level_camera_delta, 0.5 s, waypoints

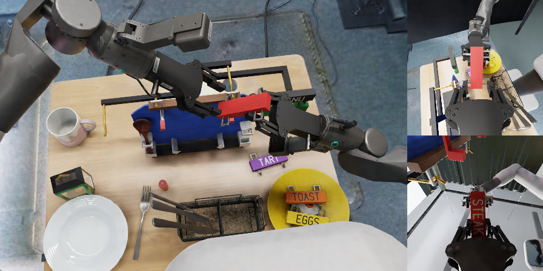R 90 549 266, -92 -37 15, -16 0 -99, 30. L 23 534 276, 79 60 -14, -16 -1 -99, 43. Camera 912, 0 93 36, 100 0 0

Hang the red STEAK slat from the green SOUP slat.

R523525505477505505470 L493493502500500500501
